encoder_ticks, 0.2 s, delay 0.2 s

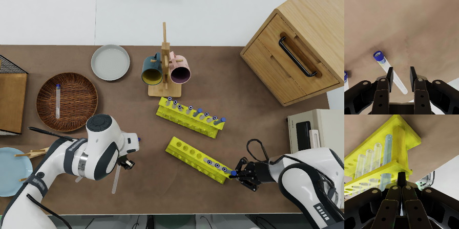R joints 1 -16 0 -150 42 111 50, 342 -224 104, -22 62 -75, -94 -33 1, 0. L joints -2 7 -19 -129 -8 110 17, 386 225 47, -42 0 -91, -49 -84 23, 31. Camera 464 36 897, 16 -3 -99, -1 -100 2
2059,1864,2049,345,2524,3314,2620,0,2023,2123,1829,585,1961,3304,2246,31

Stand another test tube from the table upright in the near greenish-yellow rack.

2060,1868,2051,329,2523,3331,2607,0,2011,2171,1847,643,2013,3217,2045,30
